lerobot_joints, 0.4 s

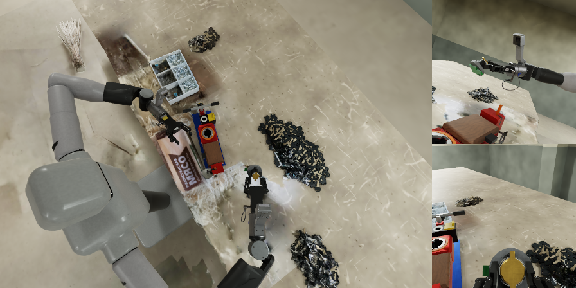R joints 84 82 -91 -96 85 -1 39, 514 -225 226, 58 80 -14, 81 -59 -2, 32. L joints -68 75 97 -108 -95 -10 -51, 370 84 153, 18 -98 5, -91 -14 39, 69. Camera 336 -203 1046, 15 20 -97, 83 -56 1
{"right_j1.pos": 84.2, "right_j2.pos": 82.0, "right_j3.pos": -91.1, "right_j4.pos": -95.8, "right_j5.pos": 84.5, "right_j6.pos": -1.0, "right_j7.pos": 38.8, "right_grip.pos": 45, "left_j1.pos": -68.2, "left_j2.pos": 75.3, "left_j3.pos": 96.8, "left_j4.pos": -108.3, "left_j5.pos": -94.5, "left_j6.pos": -9.6, "left_j7.pos": -50.8, "left_grip.pos": 98}

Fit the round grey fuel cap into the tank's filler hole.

{"right_j1.pos": 78.6, "right_j2.pos": 81.1, "right_j3.pos": -93.0, "right_j4.pos": -104.9, "right_j5.pos": 90.0, "right_j6.pos": -28.2, "right_j7.pos": 43.5, "right_grip.pos": 0, "left_j1.pos": -56.5, "left_j2.pos": 65.0, "left_j3.pos": 87.5, "left_j4.pos": -115.7, "left_j5.pos": -114.4, "left_j6.pos": -12.6, "left_j7.pos": -44.1, "left_grip.pos": 100}
